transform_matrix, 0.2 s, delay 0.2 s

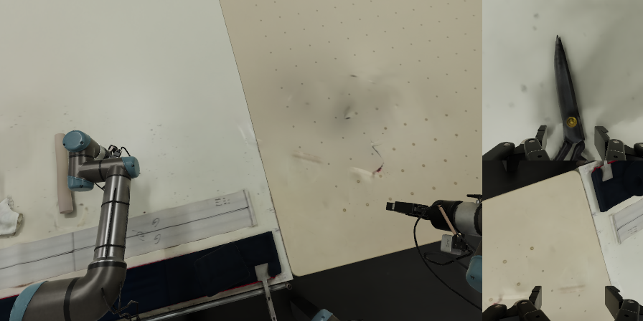R 447 -493 372, 30 30 -91, 29 88 38, 75. L 844 446 10, 0 0 -100, -86 52 0, 57. Camera 424 -1 1175, 29 -8 -95, -18 -98 3
right matrix: -0.910 0.286 0.300 0.447 0.374 0.878 0.298 -0.493 -0.178 0.383 -0.906 0.372; gripper: 0.075
left matrix: -0.515 -0.857 -0.002 0.844 -0.857 0.515 -0.001 0.446 0.002 0.001 -1.000 0.010; gripper: 0.057

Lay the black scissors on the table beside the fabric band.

right gripper: 0.074
left matrix: -0.512 -0.859 -0.003 0.844 -0.859 0.512 0.000 0.446 0.001 0.002 -1.000 0.010; gripper: 0.018
